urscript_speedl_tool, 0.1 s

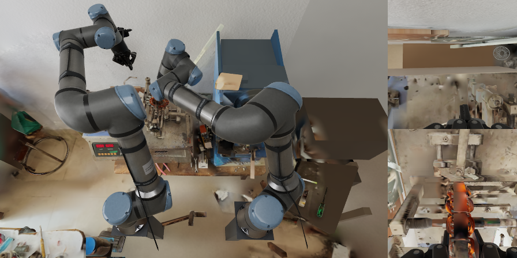R -195 832 724, -37 93 0, 2 1 -100, 31. L -347 770 858, 17 98 3, 99 -17 1, 0. Camera 1244, -1 85 52, 100 2 0

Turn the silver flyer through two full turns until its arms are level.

speedl(in_tool([0.000, 0.000, 0.000, 0.00, 0.00, 0.00]), a=5) # right
rq_move(255) # right
speedl(in_tool([-0.041, -0.010, 0.064, -0.02, -0.25, -0.05]), a=5) # left
rq_move(255) # left
